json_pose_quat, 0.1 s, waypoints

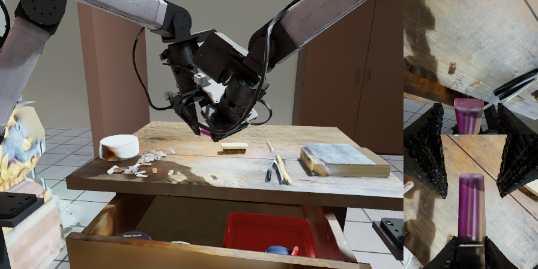R 206 -25 103, 61 31 -73, 64 -74 22, 22. L 246 11 110, -10 -34 -93, 66 -73 19, 46. Camera -409 -67 287, 95 12 -29, 13 -99 0
{"right": {"position": [0.206, -0.025, 0.103], "rotation": [0.026, -0.858, -0.360, -0.365], "gripper": 0.022}, "left": {"position": [0.246, 0.011, 0.110], "rotation": [0.146, 0.922, 0.341, -0.109], "gripper": 0.046}}

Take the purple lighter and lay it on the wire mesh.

{"right": {"position": [0.205, -0.026, 0.103], "rotation": [0.029, -0.856, -0.364, -0.366], "gripper": 0.009}, "left": {"position": [0.251, 0.017, 0.120], "rotation": [0.148, 0.922, 0.340, -0.108]}}
